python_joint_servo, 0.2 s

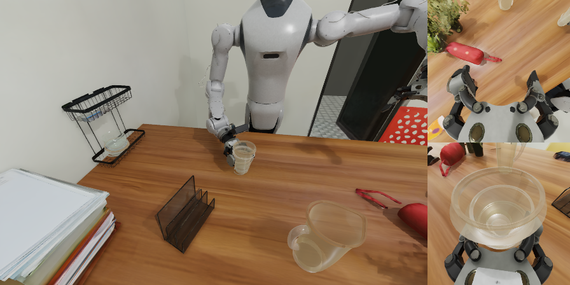R joints -83 -75 72 -87 -82 -25 6, 470 -60 73, 71 65 -27, 68 -74 0, 97. L joints 60 9 -59 -104 -2 -24 -39, 435 413 302, 52 -33 -79, -54 -84 0, 113. Camera 1023 -32 565, -78 -22 -58, -25 97 -4
right.servo_j([-1.456, -1.308, 1.265, -1.520, -1.426, -0.445, 0.098])
right.gripper.move(0.097)
left.servo_j([1.039, 0.155, -1.032, -1.808, -0.035, -0.422, -0.686])
left.gripper.move(0.113)

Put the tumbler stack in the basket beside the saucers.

right.servo_j([-1.467, -1.306, 1.275, -1.570, -1.406, -0.445, 0.138])
right.gripper.move(0.056)
left.gripper.move(0.114)
